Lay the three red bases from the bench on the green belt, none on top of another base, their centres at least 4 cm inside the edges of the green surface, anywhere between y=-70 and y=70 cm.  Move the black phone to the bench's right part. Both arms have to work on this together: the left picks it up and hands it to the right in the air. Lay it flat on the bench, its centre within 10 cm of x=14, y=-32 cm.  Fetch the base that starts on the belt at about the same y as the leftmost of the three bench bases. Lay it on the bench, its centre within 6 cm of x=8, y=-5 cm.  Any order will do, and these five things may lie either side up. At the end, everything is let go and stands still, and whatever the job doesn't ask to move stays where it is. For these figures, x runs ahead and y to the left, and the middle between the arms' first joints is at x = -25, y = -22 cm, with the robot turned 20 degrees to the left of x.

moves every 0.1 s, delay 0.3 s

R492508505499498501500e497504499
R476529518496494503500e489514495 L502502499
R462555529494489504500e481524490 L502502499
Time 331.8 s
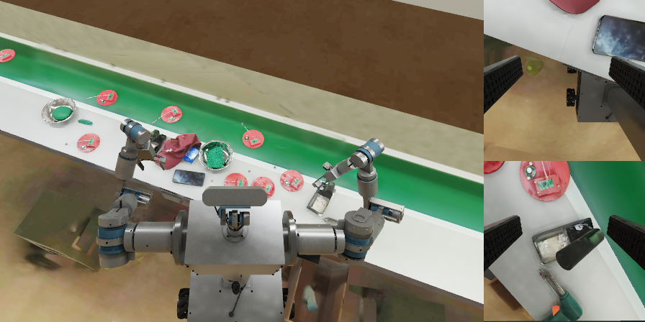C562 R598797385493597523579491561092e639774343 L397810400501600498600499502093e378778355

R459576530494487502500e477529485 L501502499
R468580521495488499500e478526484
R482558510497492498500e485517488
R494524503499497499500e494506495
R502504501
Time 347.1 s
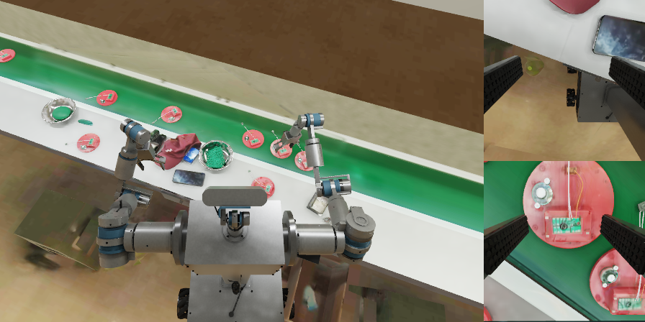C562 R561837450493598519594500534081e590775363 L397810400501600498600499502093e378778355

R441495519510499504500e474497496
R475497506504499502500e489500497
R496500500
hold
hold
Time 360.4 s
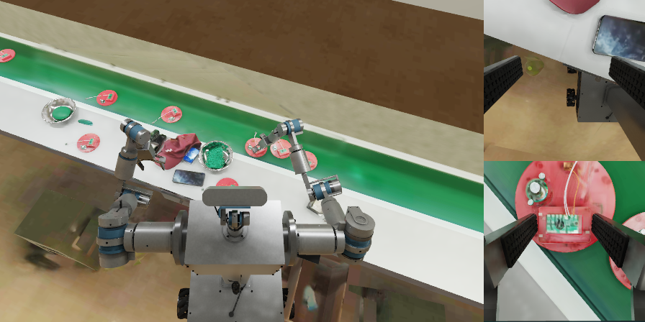C562 R529836447480594526586504551063e583779360 L397810400501600498600499501093e378778355

R499501503e496496502
hold
hold
hold
hold
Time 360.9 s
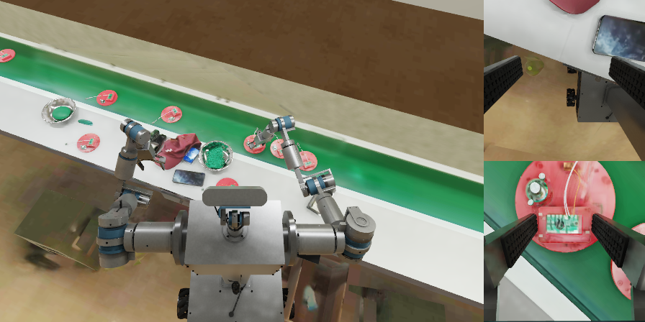C562 R527839454487595528591500542063e575773363 L397810400501600498600499501093e378778355

R500504500
R500507500
R500508500
R500505500
R500504500
R500505500
R500503500500500500520
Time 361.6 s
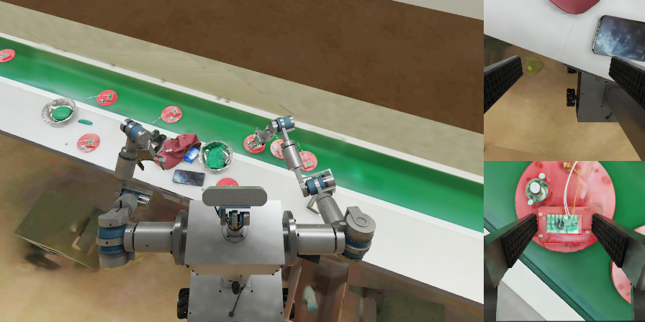C562 R527840455487595529591500542063e575773363 L397810400501600498600499501093e378778355

R500500500500500500520
R500500499500500500517
R500500499
R500495500
R500489500
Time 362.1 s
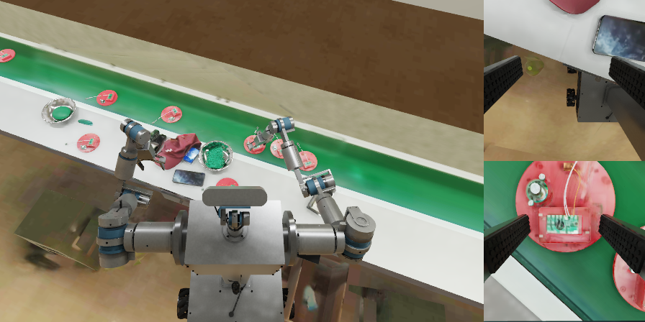C562 R527842455487595528591500542079e575773363 L397810400501600498600499501093e378778355

R500487500500500500513
R500487500500500500513
R500492500500500500509e495499499
R500497500e495500498
hold
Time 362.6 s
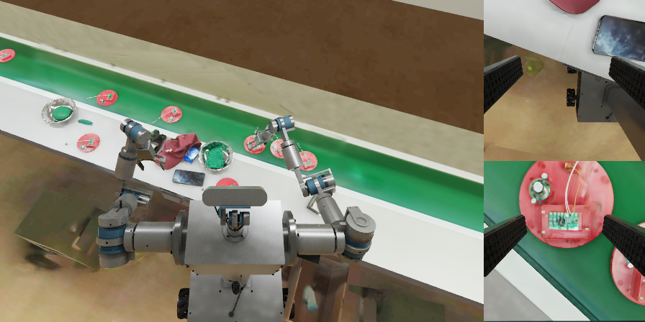C562 R527839454487595528591500542087e575773363 L397810400501600498600499501093e378778355

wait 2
L501500500500501500500e500500500
L503501501500504500500e500500500
L505503503500508499500e500500500
L507505504501512499500e500501499
L509506504501515499500e500502498
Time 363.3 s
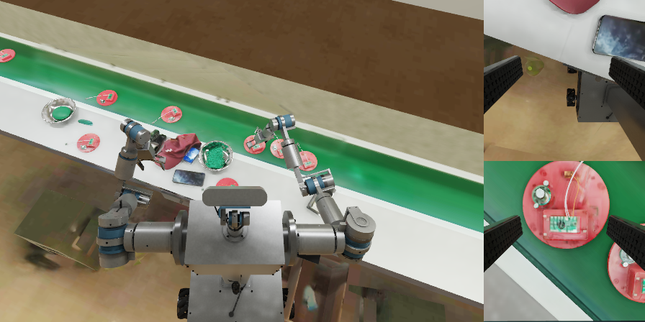C562 R527836455487595528591500542091e573772363 L397810400501600498600499500093e378778355

L511508504501518498500e500502498
L513509504501521498500e500502498
L515510504501523498500e501502498
L516511505501524497500e501502498
L517512504502525497500e500503498
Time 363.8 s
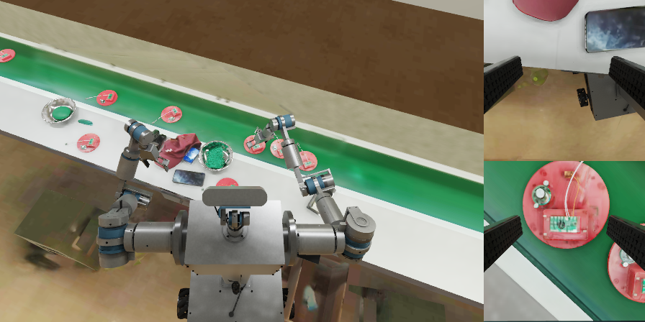C562 R527836455487595528591500542091e573772363 L402813402503600499596496472093e378778355

L518512504502526497500e500503498
L519513503502528497500e500502498
L519513503502528497500e500502498
L519513502502527497500e501502498
L519512502503526497500e501503498
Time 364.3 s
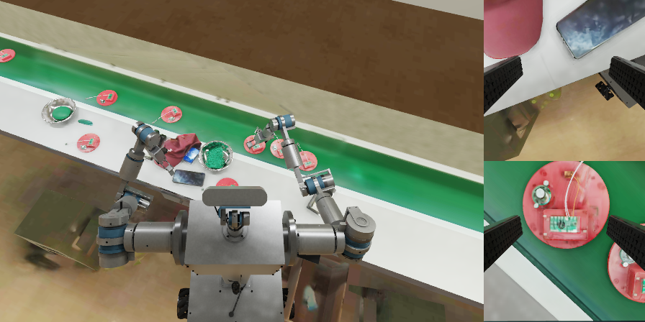C562 R527836455487595528591500542091e573772363 L409818405507600499575494434093e379779354

L518512501503525497500e500503497
L517512500503524497500e500502498
L516511499503523497500e500502498
L515510499502521498500e501502499
L514509499502518498500e501501500
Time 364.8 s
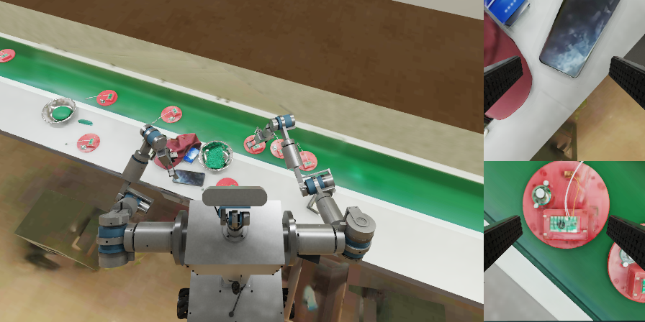C562 R527836455487595528591500542091e573772363 L420826406512599499527496404093e379781353

L511507500502515498500e500501499
L509507499502512498500e500501499
L507505499501509499500e500501499
L504503499500505500500e501500500
Le500500500
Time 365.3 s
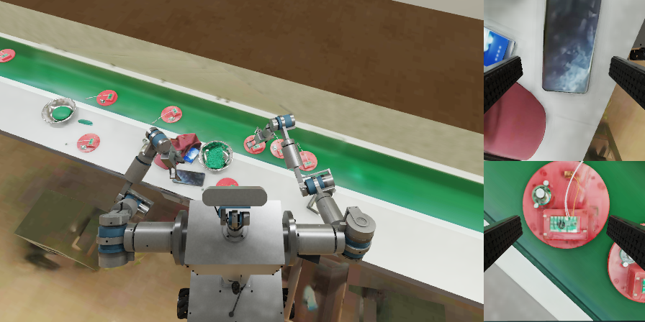C562 R527836455487595528591500542091e573772363 L427830406516599498492500400093e379781352

hold
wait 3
L498504500
L496509500
L496511500
L496511500
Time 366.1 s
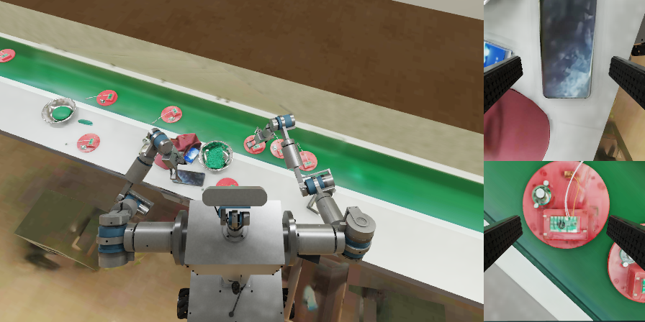C562 R527836455487595528591500542091e573772363 L428832406516599498486500401093e379782352

L495510500
L495510500
L497509500
L498507500
L498507499
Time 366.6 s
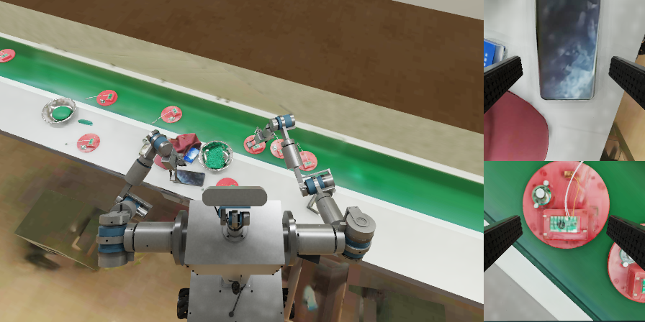C562 R527836455487595528591500542091e573772363 L427837406516599498485500401093e377783349

L498506500
L499506500
L499506500
L499504500500500500467
L499501500500500500467
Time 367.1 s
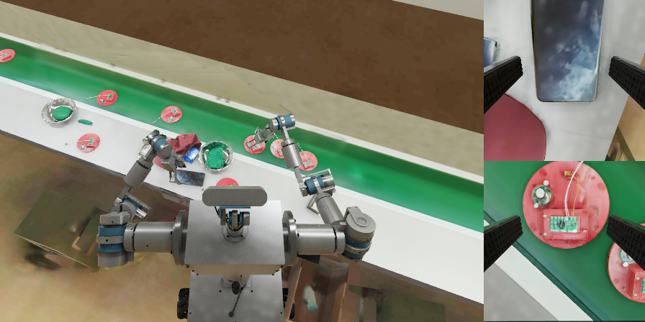C562 R527836455487595528591500542091e573772363 L426841406516599498485500401093e376784348

L500500500500500500478
L500499500500499500484
L500498500500500500484
L500499500500500500484
L500495500
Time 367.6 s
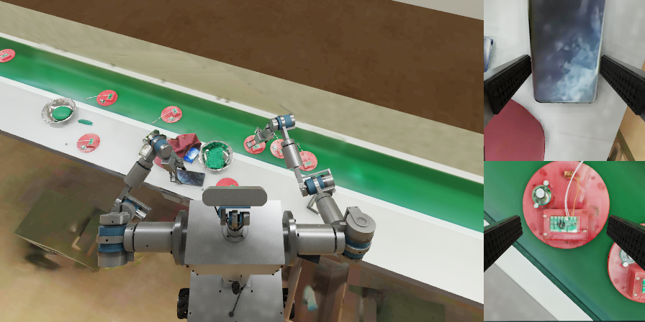C562 R527836455487595528591500542091e573772363 L425842406516599498485500401077e376784347

L500490500
L500489500
L500489500
L500489500
L500488501
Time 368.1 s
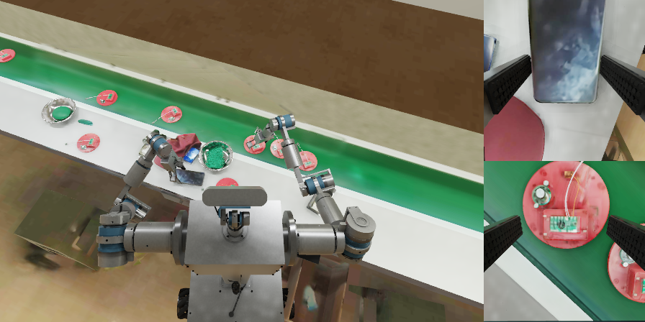C562 R527836455487595528591500542091e573772363 L425839405516599497486500401077e376784348

L500493501
L500498500
hold
hold
hold
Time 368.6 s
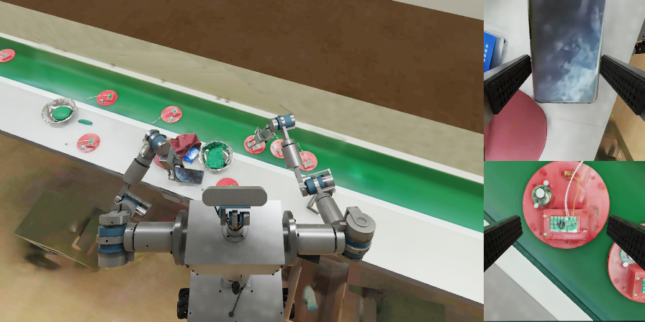C562 R527836455487595528591500542091e573772363 L425835406515599498486500401077e376782350

R492497496500497501500e500501499
R471489484501490502500e498504497
R446479465502481503500e495507493
R428474443503474503500e493509491
R422474423503468503500e492511489
R428478410502466502500e491510489
R441483406501467501500e492508490
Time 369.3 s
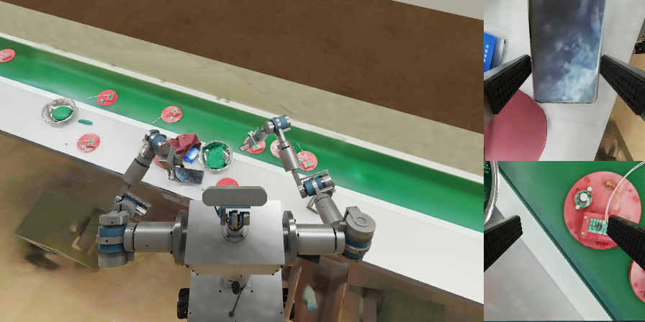C562 R510830444478594527581502559091e572774361 L425835406516599498486500401077e376782350

R461490420501473500500e494506492
R478495448501483499500e496504495
R493499480500494499500e498501499
R499500496
hold
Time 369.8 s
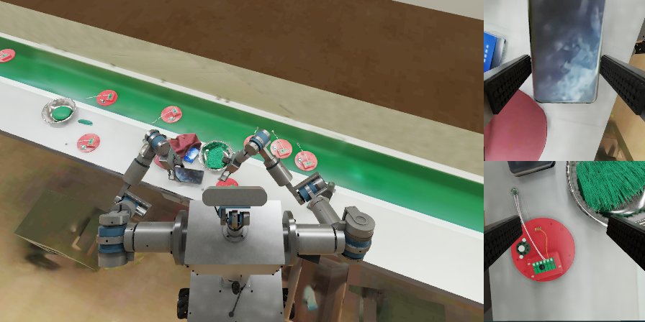C562 R480820401464592514537500593091e569779357 L425835406516599498486500401077e376782350

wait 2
L524497501500504499490e514499508
L575487500499511498490e548493528
L610475498500517499490e574484540
L590473497502515501490e564481531
L539485499502507501490e530490513
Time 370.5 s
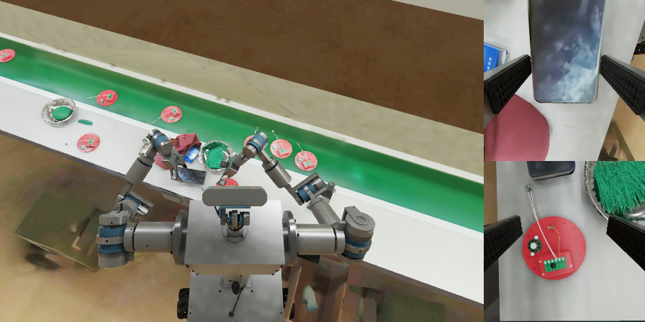C562 R479820398464593513534500594091e568779356 L433834405516599496482499402077e380782352

L507496500
hold
hold
hold
L499495499
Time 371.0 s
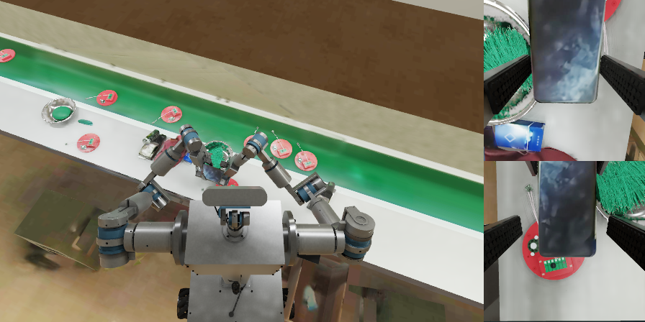C562 R479820398464593513534500594091e568779356 L462826404515599495467500406077e401777363

L498489498
L499489498
L500492500
L500494500
L500493500
L500492500
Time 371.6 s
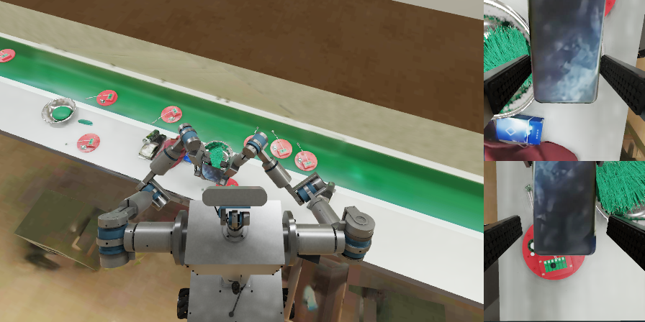C562 R479820398464593513534500594091e568779356 L460823404515599495467500406077e401776363

L500493500
L500496500
hold
hold
hold
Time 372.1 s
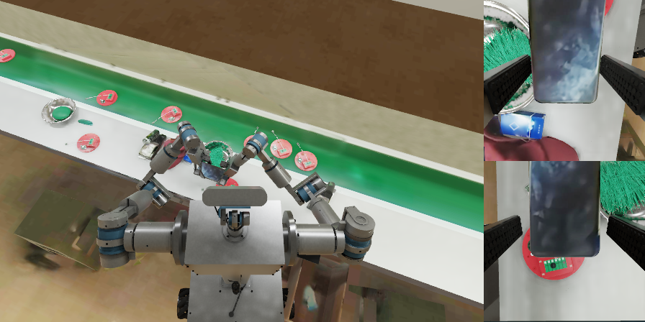C562 R479820398464593513534500594091e568779356 L460820404515599495467500406077e402775365

R500500500500500500468
R500500500500500500468
R500500500500500500478
R500500500500500500484
R500500500500500500484
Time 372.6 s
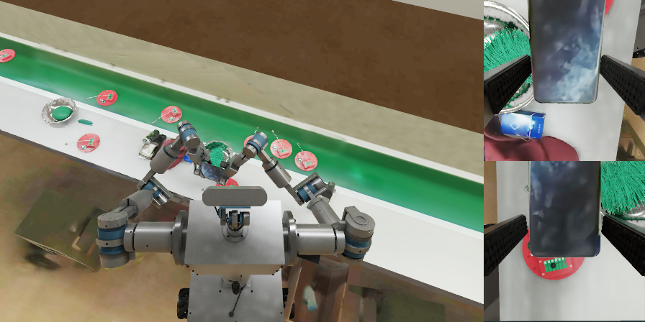C562 R479820398464593513534500594080e568779356 L460819404515599495467500406077e402774365

R500500500500500500484
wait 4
L500500500500500500517
L501500500500500500517
L501500500500500500515
hold
L499494500
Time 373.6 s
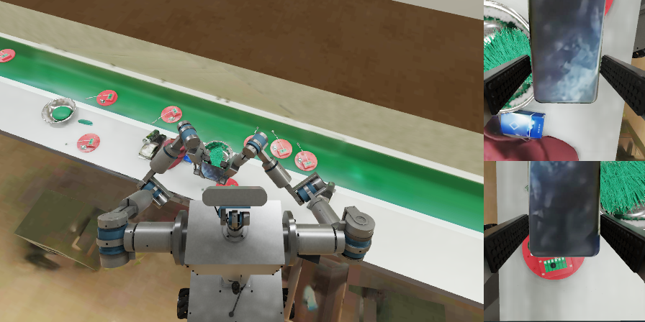C562 R479820398465593513534500594077e568779356 L460819404515599495467500406084e402774365

L498489501
L498487501
L498487501
L498488501e496491507
L498488501e495491507
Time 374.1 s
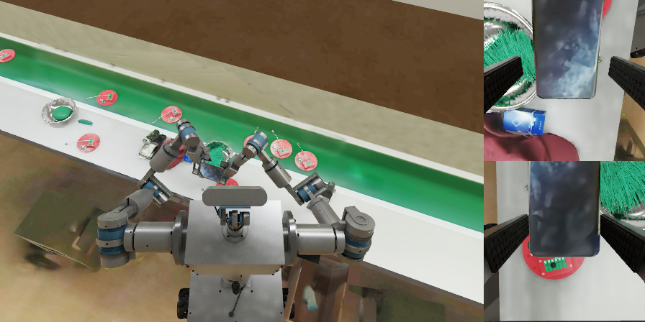C562 R479820398465593513534500594077e568779356 L460817404515599495467500406092e402773366

L499493501
L500498500
hold
hold
R505501501499500501490e505503499
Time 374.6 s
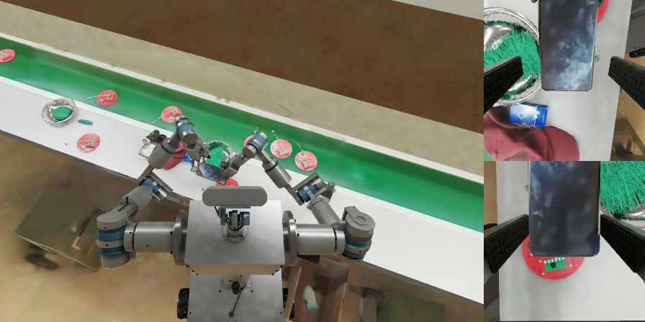C562 R479820398465593513534500594077e569779356 L460811405515599495467501406092e402770368

R518507502498501503490e518511495
R537514502496502505490e536520489
R556521501496503506490e551527481
R572525498496503505490e563529471
R587527493498503504490e572527461
R596526485500503502490e578522451
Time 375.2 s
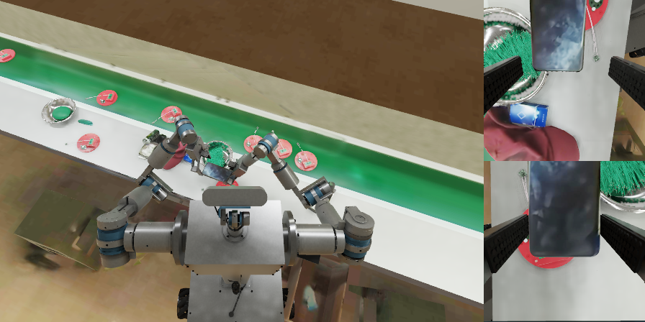C562 R490824398460591510535505593077e580785352 L460811405515599495467501406092e402770368

R600523476501502499490e578512446
R595517469502500496490e573502444
R586512465503499494490e565493447
R571507466503497494490e554488453
R551505471501497494490e538487466
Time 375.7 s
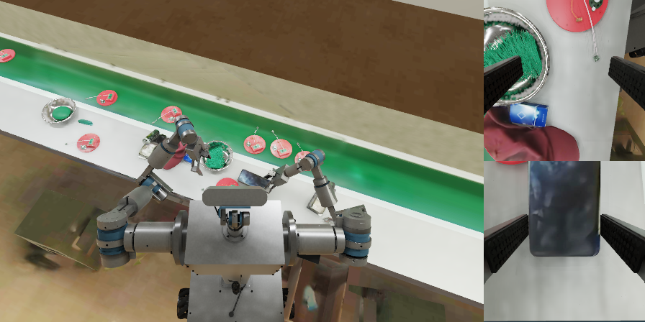C562 R532835393456589511538508592077e613795333 L460811405515599495467501406092e402770368

R531503482500498496490e523490481
R512500493e509496492
R502500499
hold
hold
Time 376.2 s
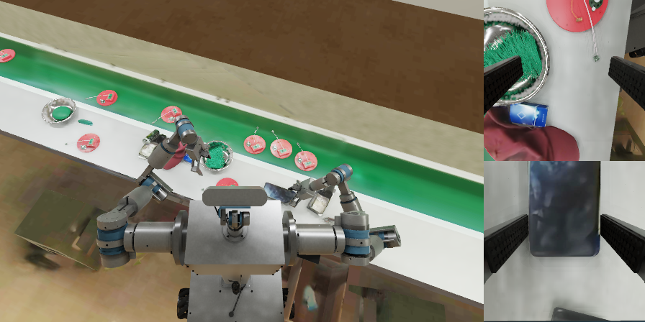C562 R564839378465593512534501594077e638791312 L460811405515599495467501406092e402770368

hold
R500505499
R500511500
R500507500
R500504500
R500504500
R500503500500500500517
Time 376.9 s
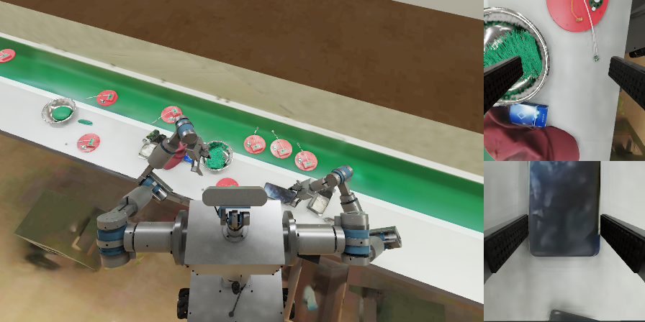C562 R564841378464593513534500594077e638791311 L460811405515599495467501406092e402770368

R500501500500500500517
R500500500500500500515
hold
R500494499
R500489500
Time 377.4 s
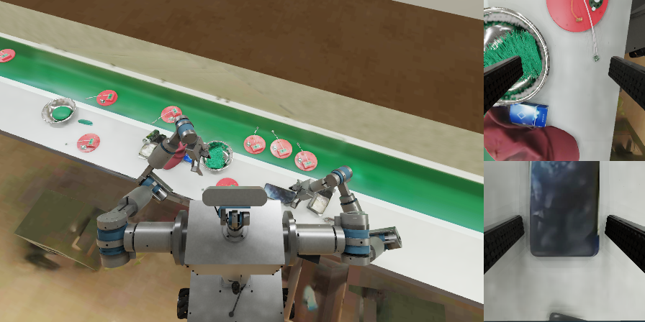C562 R565842378464593513534500594089e638791310 L460811405515599495467501406092e402770368

R500487500
R500487501
R500487500
R500487500
R500487500
